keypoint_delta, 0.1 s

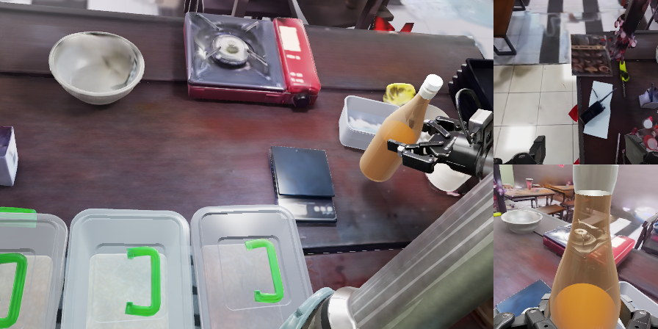R 463 665 628, -61 49 62, 67 -9 73, 76. L -610 350 287, -7 89 46, 99 0 15, 88. Camera 860, 18 79 59, 98 -22 0

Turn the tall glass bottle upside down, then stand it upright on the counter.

R515554503518486525465505465
